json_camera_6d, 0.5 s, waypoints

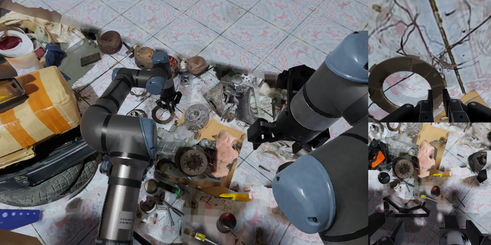R 201 57 627, -10 46 88, 99 11 5, 87. L -63 -65 1411, 13 68 73, 89 -39 21, 18. Camera 1254, 0 -47 -89
{"right": {"position": [0.201, 0.057, 0.627], "rotation": [0.072, -0.883, 0.464, 0.993, 0.109, 0.054], "gripper": 0.087}, "left": {"position": [-0.063, -0.065, 1.411], "rotation": [-0.428, -0.622, 0.656, 0.895, -0.395, 0.209], "gripper": 0.018}}

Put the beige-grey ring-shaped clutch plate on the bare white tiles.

{"right": {"position": [0.201, 0.057, 0.627], "rotation": [0.071, -0.883, 0.464, 0.992, 0.110, 0.056], "gripper": 0.087}, "left": {"position": [-0.061, -0.062, 1.415], "rotation": [-0.416, -0.628, 0.658, 0.901, -0.383, 0.204], "gripper": 0.000}}
